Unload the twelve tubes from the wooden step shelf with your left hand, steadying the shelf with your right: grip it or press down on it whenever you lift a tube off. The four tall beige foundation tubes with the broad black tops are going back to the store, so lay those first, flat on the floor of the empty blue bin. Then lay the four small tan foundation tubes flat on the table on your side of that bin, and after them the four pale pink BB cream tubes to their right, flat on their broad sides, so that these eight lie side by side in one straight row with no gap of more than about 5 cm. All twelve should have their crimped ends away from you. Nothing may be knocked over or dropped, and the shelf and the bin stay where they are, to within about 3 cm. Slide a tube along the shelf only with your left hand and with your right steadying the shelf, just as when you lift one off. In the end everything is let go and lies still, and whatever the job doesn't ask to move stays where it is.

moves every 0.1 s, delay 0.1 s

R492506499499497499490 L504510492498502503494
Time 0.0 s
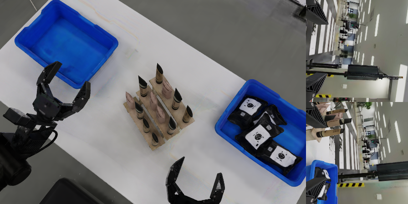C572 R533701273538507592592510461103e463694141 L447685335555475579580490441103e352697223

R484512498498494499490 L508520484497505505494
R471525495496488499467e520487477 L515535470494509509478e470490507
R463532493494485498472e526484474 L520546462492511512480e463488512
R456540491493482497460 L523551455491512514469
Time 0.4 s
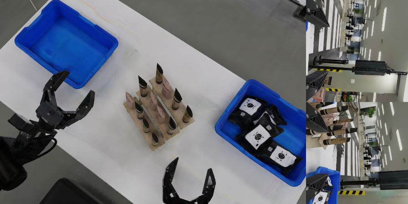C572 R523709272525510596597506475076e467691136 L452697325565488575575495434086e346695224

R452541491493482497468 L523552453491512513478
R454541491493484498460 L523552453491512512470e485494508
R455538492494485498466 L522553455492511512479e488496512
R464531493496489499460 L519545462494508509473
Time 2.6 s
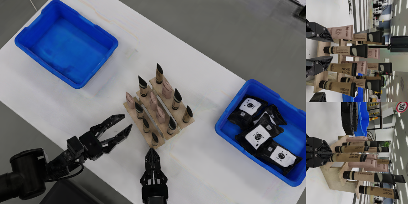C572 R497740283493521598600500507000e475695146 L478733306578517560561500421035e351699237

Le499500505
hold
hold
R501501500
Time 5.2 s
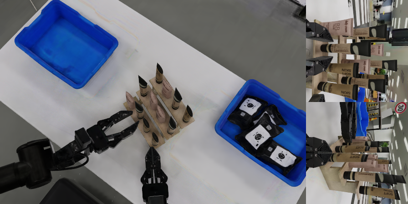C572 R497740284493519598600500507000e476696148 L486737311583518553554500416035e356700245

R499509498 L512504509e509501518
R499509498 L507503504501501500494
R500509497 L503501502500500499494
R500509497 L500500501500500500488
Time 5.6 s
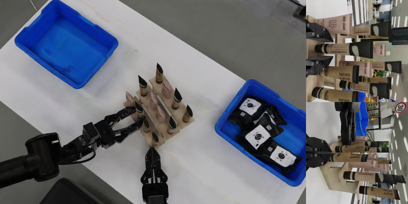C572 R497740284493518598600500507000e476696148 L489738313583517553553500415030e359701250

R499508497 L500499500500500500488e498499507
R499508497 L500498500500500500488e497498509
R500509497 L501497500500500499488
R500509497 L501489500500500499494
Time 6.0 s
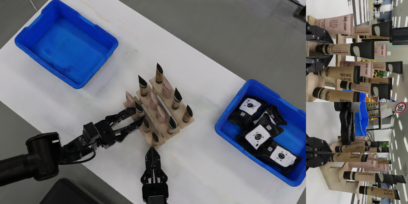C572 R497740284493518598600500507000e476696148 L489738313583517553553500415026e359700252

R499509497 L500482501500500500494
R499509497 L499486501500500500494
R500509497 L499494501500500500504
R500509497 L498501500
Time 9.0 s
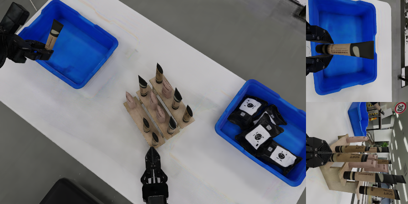C572 R497740284493518598600500507000e476696148 L407723368532589534577497436026e335663293

R499509497 L465541533491495510500
R499509497 L477548525492496508500
R500509497 L490546514495498504500
R500509497 L495538509497498502500
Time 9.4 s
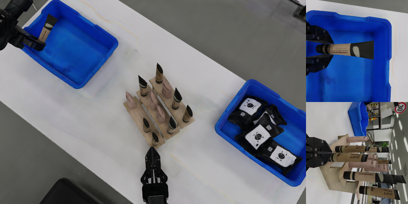C572 R497740284493518598600500507000e476696148 L397740379520594526580500440026e343659302

R499509497 L496529505
R499509497 L499522502
R500509497 L499516502500500500514
R500509497 L499514501500500500513
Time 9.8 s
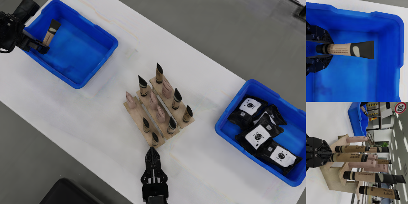C572 R497740284493518598600500507000e476696148 L396750381519595525580500441028e348661303

R499508497 L499508500499500500511
R499508497 L499504499
R500508497
R500509497
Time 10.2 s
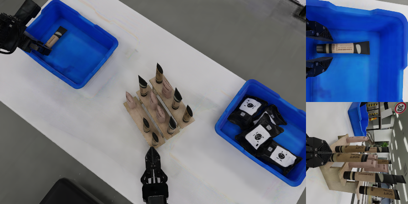C572 R497740284493518598600500507000e476696148 L396751381519595525580500440038e348662303

R499509497
R499509497
R500509497
R500509497
R499509497
R499509497 L505488497501500500500
R500508497 L509476494502500499500
R500508497 L527464486507501495500
R499508497 L539461477511501492500
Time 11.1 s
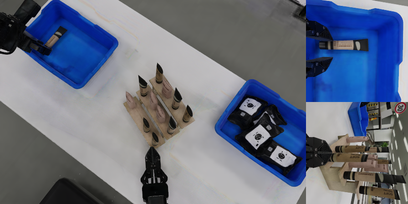C572 R497740284493518598600500507000e476696148 L401743378520594529581500441039e345663300

R499508497 L549465467512502490500
R500509497 L550468466513501489500
R500509497 L554471463514502488500
R499509497 L554473462515502488500e487519472
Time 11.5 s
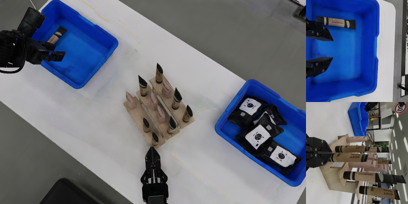C572 R497740284493518598600500507000e476696148 L421730365534582545580499440039e337670290

R499509497 L555474461516502487508e492521472
R500509497 L555475460516503487508
R500509497 L555476459516503487510
R499509497 L555476459517503486506
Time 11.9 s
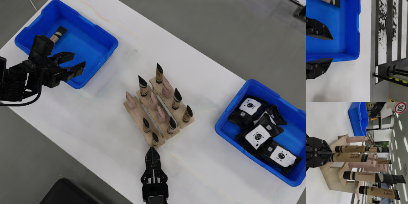C572 R497740284493518598600500507000e476696148 L442719352548561563579500439046e336679279

R499509497 L556478457517503485507
R500509497 L556480457516503485505
R500509497 L556482457516503485500
R499509497 L555483458517503485500
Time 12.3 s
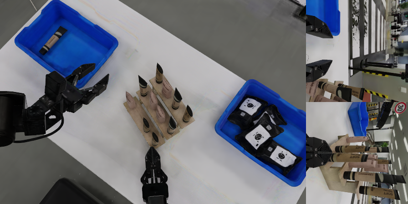C572 R497740284493518598600500507000e476696148 L464708337560530574577500437053e343689268

R499509497 L551491461515503486500
R500508497 L547495466514502488500
R500508497 L534499476510501492500
R499509497 L524501484507501494500
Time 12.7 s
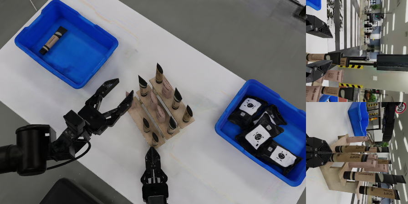C572 R497740284493518598600500507000e476696148 L482705323565504576576500435053e354697260

R499509497 L511500494504500497500
R500508497 L504502498e504502495
R500508497
R499509497 L499500501
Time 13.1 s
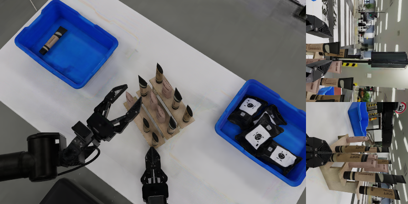C572 R497740284493518598600500507000e476696148 L485705322566500575575500434053e358699258

R499509497
R500509497
R500509497
R499509497
R499508497
R500508497
R500509497 L505502509
R499509497 L511503517
R499509497 L515503523
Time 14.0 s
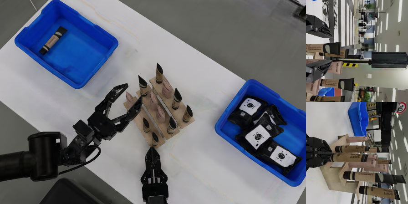C572 R497740284493518598600500507000e476696148 L486706325566500576576500434053e360699259

R500509497 L517503523
R500509497 L514503518
R499508497 L510502513
R499508497 L505501507500500500492
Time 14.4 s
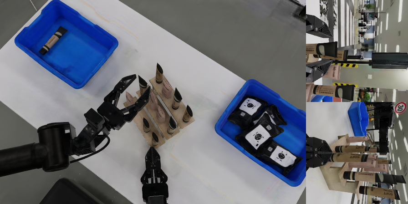C572 R497740284493518598600500507000e476696148 L492707331565500576576500435053e366700261

R500509497 L503500504500500500492
R500509497 L502499502500501500484
R499509497 L501499501500501500484e499497509
R499509497 L500499501500500500484e498497509
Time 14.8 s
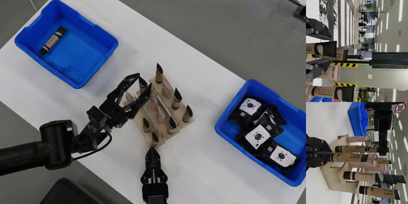C572 R497740284493518598600500507000e476696148 L492708333566500576576500434038e368699262

R500509497 L502497499501500500484
R500509497 L502489499500500500484
R499509497 L500482500500500500492
R499508497 L500483501501500499492
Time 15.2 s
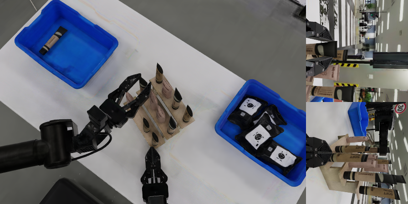C572 R497740284493518598600500507000e476696148 L493704332566501575575500434036e367699264

R500508497 L500493501500500499492
R500508497
R499509497
R499509497
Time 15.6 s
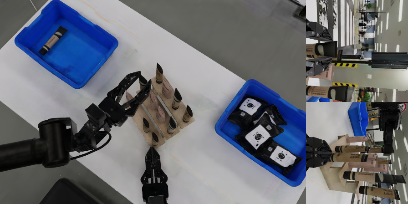C572 R497740284493518598600500507000e476696148 L493703332566500575575500434036e367699265

R500508497
R500508497
R499509497
R499509497
R500509497
R500509497 L493497510498500502490
R499509497 L486495519496500504490
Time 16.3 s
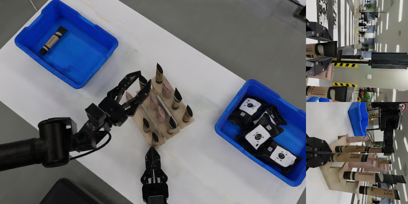C572 R497740284493518598600500507000e476696148 L492704333566503575575500434036e365697267

R499508497 L472491533492499507490
R500508497 L464492540487498510490
R500508497 L455490544485498512490
R499509497 L452490542483498513490
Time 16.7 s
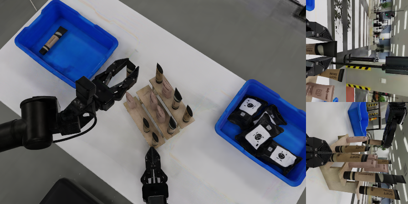C572 R497740284493518598600500507000e476696148 L479704346563527573576498435036e358692275

R499509497 L448493541482497515490
R500509497 L448494540483497515490
R500509497 L447496540483497515490e510479533
R499509497 L446500541481497516490e515474537
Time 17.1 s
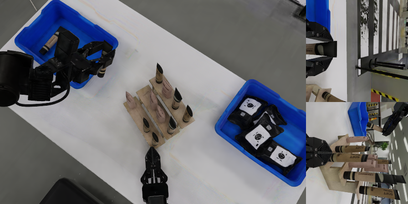C572 R497740284493518598600500507000e476696148 L459705360551560562577499436036e356683288

R499508497 L447501540481497514490
R500508497 L446503542482496514490
R500508497 L446512539482496514490
R499508497 L447517537483497513490e501444535
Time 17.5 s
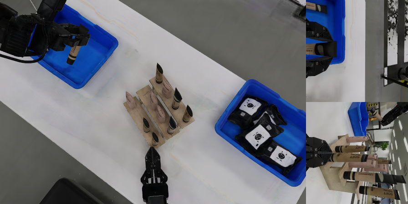C572 R497740284493518598600500507000e476696148 L438708375534583544579499439036e361669302

R499509497 L453522531487498510490e494450526
R500509497 L456524529491498509490
R500509497 L472524517494499506490
R499509497 L480518512497499504490
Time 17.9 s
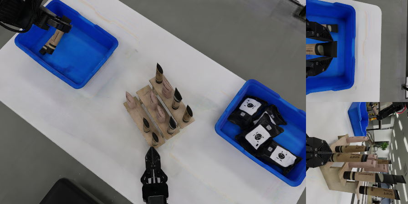C572 R497740284493518598600500507000e476696148 L422717386524592532580500440036e361654310

R499508497 L491510505e497490503
R500509497 L496503501e497493502
R500509497 L497500501
R499509497 L498501501
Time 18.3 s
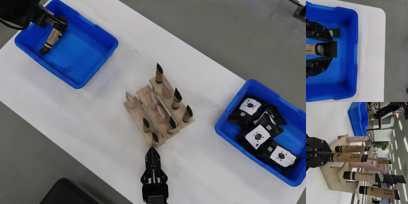C572 R497740284493518598600500507000e476696148 L420719387522593531580501440036e361651311

R499509497
R500508497
R500509497
R499509497
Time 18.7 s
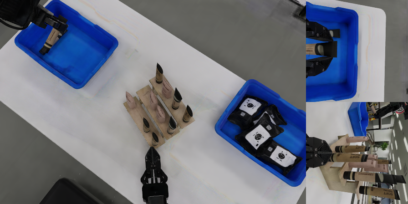C572 R497740284493518598600500507000e476696148 L420719387522593531580501441036e361652311

R499509497 L499514501
R500509497 L497527501
R500509497 L494549499
R499509497 L494560501
R499509497 L497557499
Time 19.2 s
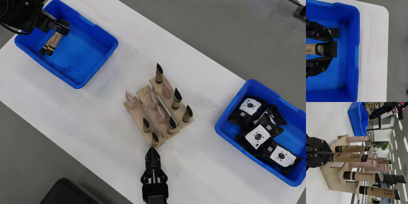C572 R497740284493518598600500507000e476696148 L419734389523592532581500441036e362655310

R500508497 L500547499
R500508497 L501532502
R499508497 L501525502
R499509497 L501517502499500500514
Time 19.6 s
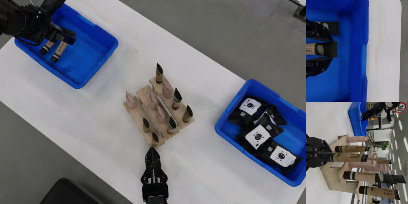C572 R497740284493518598600500507000e476696148 L420749390522592531580500441037e366659309

R500509497 L501512502499500500511
R500509497 L500505501500499500508
R499509497
R499509497
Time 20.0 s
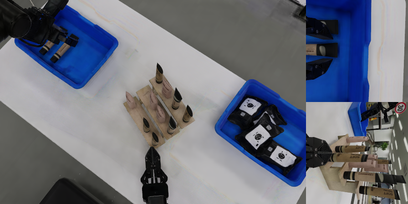C572 R497740284493518598600500507000e476696148 L420751391522592531581500441046e369660309

R500508497
R500508497
R499509497
R499509497
R500509497
R500509497
R499509497 L502490496
R499508497 L505479491501501499500
R500508497 L515468477505503495500
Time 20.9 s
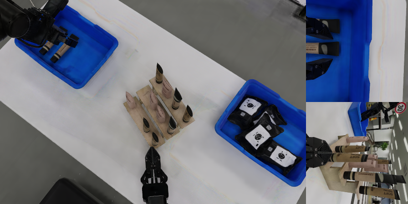C572 R497740284493518598600500507000e476696148 L421748389523592531581500441046e364661307

R500508497 L522466462507504493500
R499509497 L528470449507506491500
R499509497 L532472447509506490500
R500508497 L533476446510506489500
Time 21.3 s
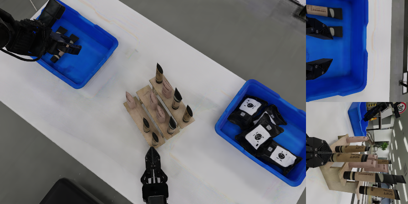C572 R497740284493518598600500507000e476696148 L431734372535585540578497437046e347664300

R500508497 L535478445510506488500
R499509497 L536479445510507488500e476513474
R499509497 L539479446510507488500e483515475
R500509497 L542479449511507487500
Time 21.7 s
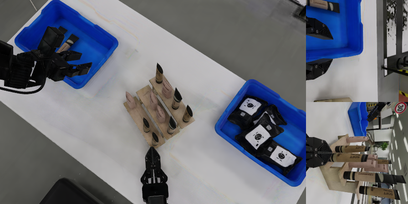C572 R497740284493518598600500507000e476696148 L445724352553570548571495430046e336668291

R500509497 L543479450511507486500
R499508497 L544481450511507485506
R499508497 L546482451511508485506
R500508497 L547484451511508485506
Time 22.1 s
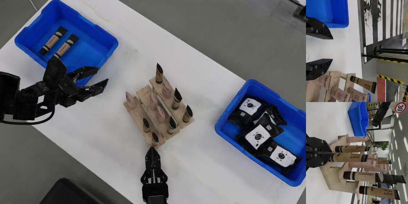C572 R497740284493518598600500507000e476696148 L463715334570548553563494423050e336676282

R500509497 L548484453511507486500
R499509497 L548487452510507486500
R499509497 L549488453510507486500
R500509497 L548493453510506488500
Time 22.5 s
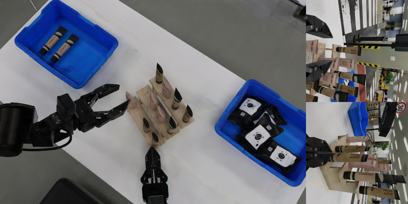C572 R497740284493518598600500507000e476696148 L482707316582522552554496416053e344687273

R500509497 L549495452509506489500e536528474
R499509497 L543497456507505491500e534523476
R499509497 L537500461506504493500
R500509497 L527502470504503495500
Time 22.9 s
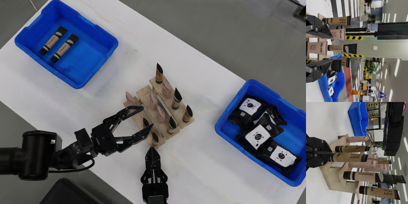C572 R497740284493518598600500507000e476696148 L499704299587504548548499413053e355696265

R500508497 L520502477503502497500
R499508497 L510502489
R499508497 L505501496
R500509497
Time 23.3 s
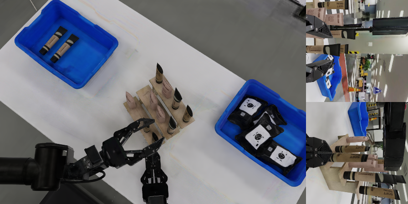C572 R497740284493518598600500507000e476696148 L503705293588500547547500412053e361698262

R500509497
R499509497
R499509497
R500509497
R500509497
R499509497
R499508497 L509501504
R500508497 L517503508
R500509497 L522503511
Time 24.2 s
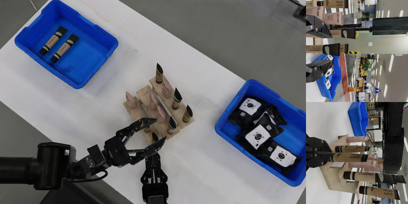C572 R497740284493518598600500507000e476696148 L507705294588500547547500412053e364699262

R499509497 L522504513
R499509497 L517503511
R500509497 L512503509
R500508497 L506502506499500500492
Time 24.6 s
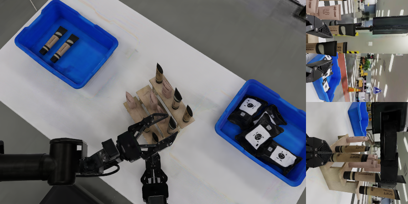C572 R497740284493518598600500507000e476696148 L514707297588500547547500412053e371699263

R499508497 L503500504499500500492
R499509497 L501499502500500500484e501497508
R500509497 L500500501500500500484e500497509
R500509497 L500500500501500500484
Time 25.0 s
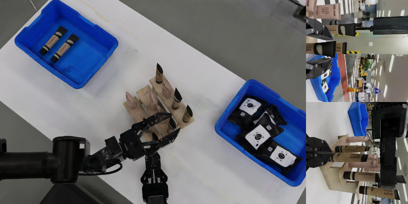C572 R497740284493518598600500507000e476696148 L515706298588500547547500412038e373699264

R499509497 L500501500500500500484
R499508497 L500492500500500500484
R500508497 L499484501500500500492
R500508497 L500485501500500499492
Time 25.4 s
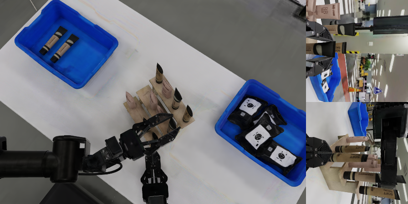C572 R497740284493518598600500507000e476696148 L515704298588501547547500412037e373699266

R499508497 L500491501500500499492
R499508497 L500498501
R500508497 L500497501
R500508497 L500498501
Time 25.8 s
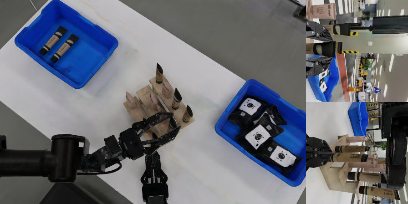C572 R497740284493518598600500507000e476696148 L515703298588500547547500412037e372698266

R499509497 L500498501
R499509497 L499498501
R500509497
R500509497
R499509497
R499509497
R500509497 L496488497
R500509497 L492477495
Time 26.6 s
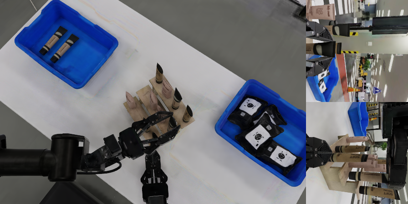C572 R497740284493518598600500507000e476696148 L514701298588500547547500412037e371698267

R499509497 L484459495499500501490
R499508497 L477449497498499502490
R500508497 L468442504497498503490
R500509497 L463448510495498505490
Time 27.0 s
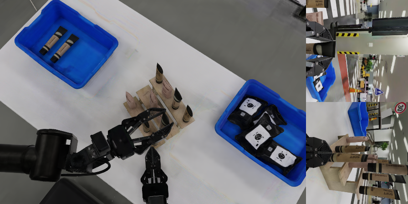C572 R497740284493518598600500507000e476696148 L506684298588506548548498412037e365696271

R499509497 L457459524493496507490
R499509497 L453470533492495509490
R500509497 L451485545491494512490
R500509497 L450494552490493513490e506495512
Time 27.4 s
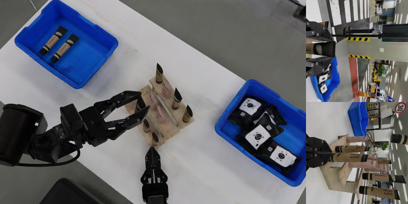C572 R497740284493518598600500507000e476696148 L488675308583527549552494415037e362692278

R499508497 L451501557490492514490e510493516
R499508497 L453508558489491514490
R500508497 L455513560488491514490
R500509497 L456516558487492514490
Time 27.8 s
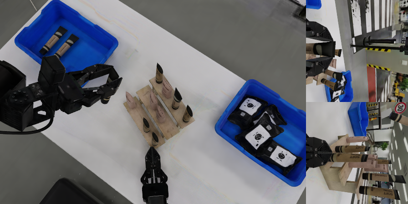C572 R497740284493518598600500507000e476696148 L470678328570551550561492421037e362685287

R499509497 L456518557487492515490e473454540
R499509497 L456520556488492516490e471447539
R500509497 L456525554488493516490
R500509497 L458528551487493515490
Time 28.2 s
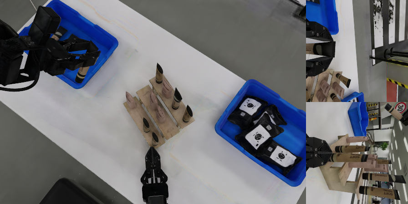C572 R497740284493518598600500507000e476696148 L453686350552573544570493429037e356669301

R499509497 L460534548487493515490
R499509497 L463539547487493515490e508465521
R500509497 L468548541488494513490e512472517
R500509497 L468552539491494512490
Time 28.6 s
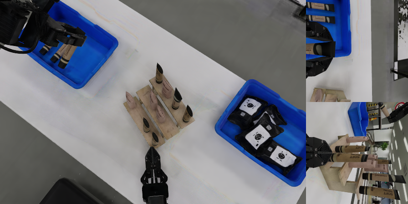C572 R497740284493518598600500507000e476696148 L439702369532588535577497436037e359658308

R499508497 L477561528491496509490
R499508497 L484563522492497507490
R500508497 L489565515494498506490e518497504
R500509497 L493565512496498504490e518500502
